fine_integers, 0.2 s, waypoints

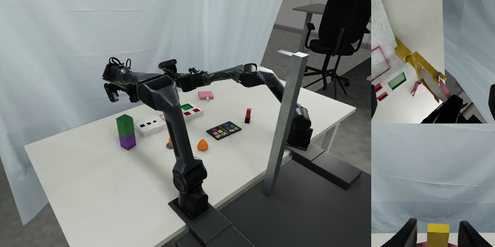R 559 44 212, 97 -1 -25, -1 -100 -1, 33. L 505 206 222, 52 -60 -61, 75 -3 66, 95. Camera -481 634 722, 69 -48 -54, -58 -82 0
55897,4450,21186,24867,-194,19196,3329,50531,20559,22247,17837,13446,757,9511

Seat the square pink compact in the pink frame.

55720,4401,21325,24878,-210,19188,3492,50530,20556,22246,17836,13443,761,9604
